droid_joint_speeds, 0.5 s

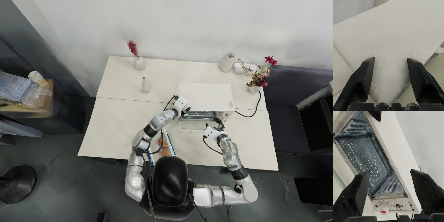R joints -18 -83 -8 -27 32 26 22, 341 -191 207, 86 37 -35, 49 -42 77, 52. L joints -88 20 -29 24 -54 56 7, 432 -65 193, 68 -58 -45, -65 -76 -1, 42. Camera 25 21 980, 42 2 -91, 9 -100 2

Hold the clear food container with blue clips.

[0.10, 0.10, 0.25, 0.07, 0.00, -0.10, -0.07, 0.35, 0.00, 0.00, 0.01, -0.01, 0.00, 0.01, 0.02, 0.49]
